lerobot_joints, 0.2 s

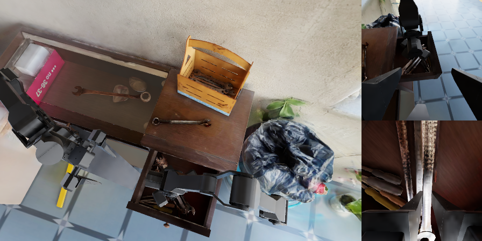R joints -2 127 66 -31 0 46, -28 -49 -97, 0 -3 -100, 74 -67 2, 12. L joints -20 35 37 -45 -16 -14, -57 174 178, -8 -76 -65, -99 11 -1, 86. Camera -97 -82 881, 35 11 -93, 31 -95 0
{"right_j1.pos": -2.5, "right_j2.pos": 127.0, "right_j3.pos": 65.9, "right_j4.pos": -30.9, "right_j5.pos": -0.3, "right_j6.pos": 46.4, "right_grip.pos": 14, "left_j1.pos": -20.0, "left_j2.pos": 34.9, "left_j3.pos": 36.8, "left_j4.pos": -44.5, "left_j5.pos": -16.0, "left_j6.pos": -13.6, "left_grip.pos": 100}

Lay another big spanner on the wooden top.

{"right_j1.pos": -0.8, "right_j2.pos": 118.2, "right_j3.pos": 63.8, "right_j4.pos": -37.5, "right_j5.pos": 0.0, "right_j6.pos": 38.0, "right_grip.pos": 0, "left_j1.pos": -20.0, "left_j2.pos": 34.9, "left_j3.pos": 36.8, "left_j4.pos": -44.5, "left_j5.pos": -16.0, "left_j6.pos": -13.6, "left_grip.pos": 100}
